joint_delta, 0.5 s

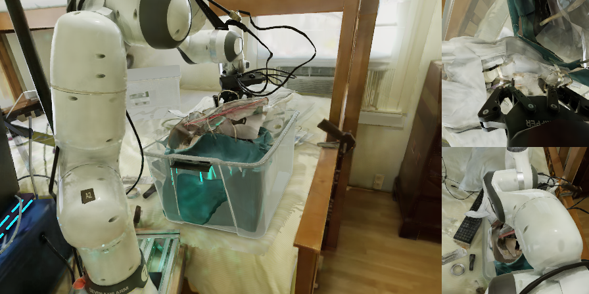R joints 29 13 39 -108 -11 119 -34, 548 -264 279, 2 -2 -100, -28 96 -2, 62. Camera -411 -270 657, 89 6 -46, 3 -100 -6

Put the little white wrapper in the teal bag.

R508501493503493497509498
